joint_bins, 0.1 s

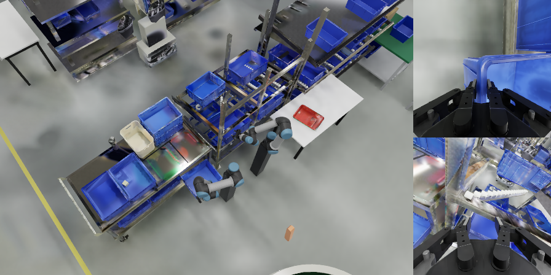R joints -129 -97 138 -171 -129 9, 296 35 801, 80 0 -59, 28 -89 37, 47. L joints -111 -6 119 -214 -117 -20, 126 687 201, 48 -1 -88, 88 -5 48, 17. Camera -705 1328 3835, 34 -30 -89, -65 -76 1

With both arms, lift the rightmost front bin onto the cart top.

133 126 130 129 128 125 141 128 128 128 128 128 128 1
